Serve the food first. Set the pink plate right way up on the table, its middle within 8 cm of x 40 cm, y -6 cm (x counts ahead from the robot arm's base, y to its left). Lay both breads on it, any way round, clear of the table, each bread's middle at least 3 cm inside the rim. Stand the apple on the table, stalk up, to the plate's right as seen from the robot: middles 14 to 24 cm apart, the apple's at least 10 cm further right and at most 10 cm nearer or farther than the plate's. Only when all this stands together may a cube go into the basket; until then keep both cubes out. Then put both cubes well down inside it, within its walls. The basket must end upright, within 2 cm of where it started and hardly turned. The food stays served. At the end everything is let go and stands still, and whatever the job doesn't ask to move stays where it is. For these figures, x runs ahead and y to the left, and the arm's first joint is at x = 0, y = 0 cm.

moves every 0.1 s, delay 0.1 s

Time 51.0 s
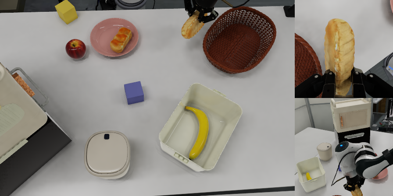C566 R544683417486598512419482556025e492580505

R448495506498497500490
R448495506
R449496506
R449496506499497499490
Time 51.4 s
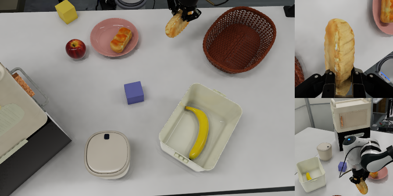C566 R529682418486598511419482555025e490579513

R450495505499497499490
R450495505499497499490
R450495505
R450496505499497500490
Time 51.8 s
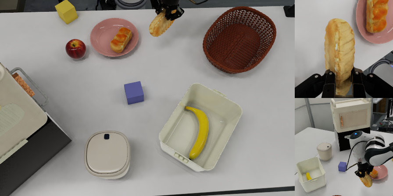C566 R514682419486598511418482554025e488578519

R450496504499497500490
R449496504498497501490
R448496503498496501490
R447496503498496502490
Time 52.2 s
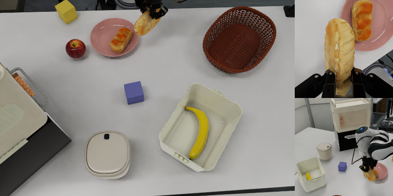C566 R500682420487599511417483553025e487578524

R447497503499496502490
R447498503499496502490
R448502502499496502490
R448504502499497502490
